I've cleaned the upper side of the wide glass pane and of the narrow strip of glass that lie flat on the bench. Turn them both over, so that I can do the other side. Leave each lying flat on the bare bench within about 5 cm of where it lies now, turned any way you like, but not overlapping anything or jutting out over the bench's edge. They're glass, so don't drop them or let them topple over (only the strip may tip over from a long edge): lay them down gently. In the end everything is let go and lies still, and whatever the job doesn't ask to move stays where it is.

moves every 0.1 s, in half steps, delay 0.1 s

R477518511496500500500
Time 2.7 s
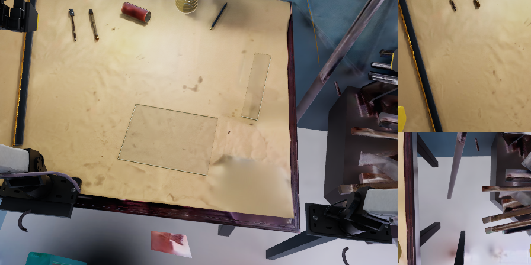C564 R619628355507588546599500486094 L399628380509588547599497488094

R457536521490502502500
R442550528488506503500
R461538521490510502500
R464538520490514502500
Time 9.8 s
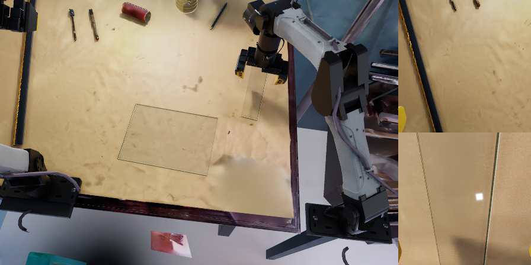C564 R550698395503600495597496476094 L399628380509588547599497488094

R504522520
R506518516
R511526505
R511534501
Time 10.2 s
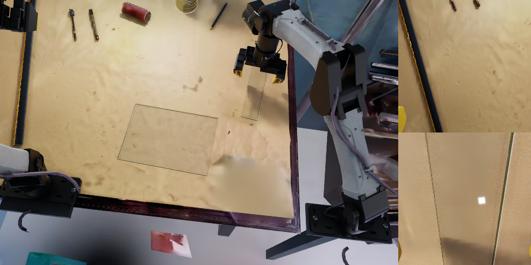C564 R549699398501600498597499476094 L399628380509588547599497488094

R512536499
R512536497
R512536497
R512536497
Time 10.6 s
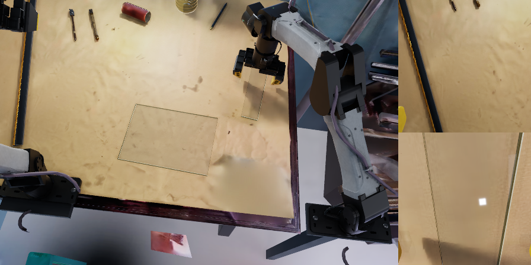C564 R549702399501600499597499476094 L399628380509588547599497488094

R513534495
R513528495
R513524495
R512520497
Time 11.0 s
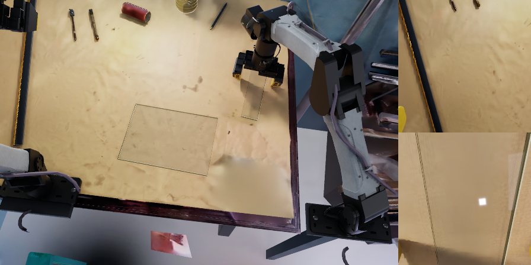C564 R549704398501600499597499476094 L399628380509588547599497488094

R512518497
R512518497
R512518497
R512518497
R512518497
R512518497
R511516496
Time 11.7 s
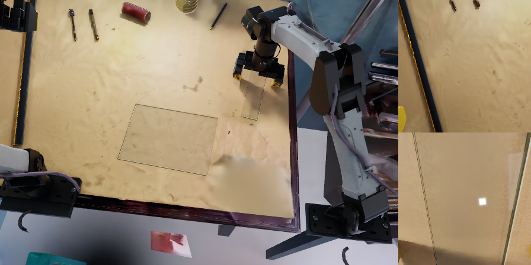C564 R549704398501600499597499476094 L399628380509588547599497488094

R511516496
R511516496
R511516496496500498495
R511514496496500498495
R509516495496502498490
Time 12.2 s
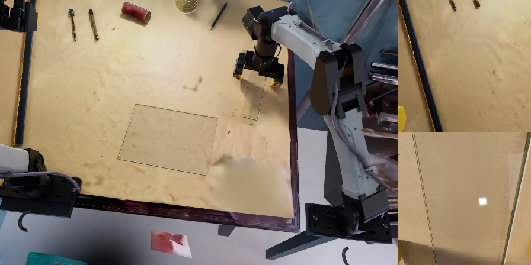C564 R550704399500600498597499476091 L399628380509588547599497488094

R507516495496500498490
R507514495496500498490
R505516494496500498490
R503516493496500498490
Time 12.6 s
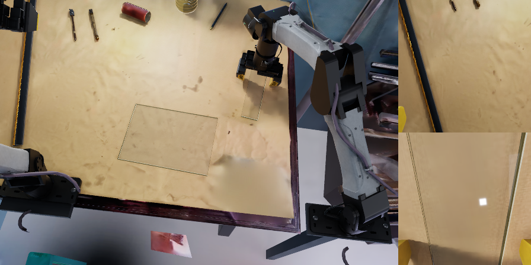C564 R550704399500600499597499476077 L399628380509588547599497488094

R503516493495500497490
R504516491495500497490
R502514492495500497490
R502514492495500497490
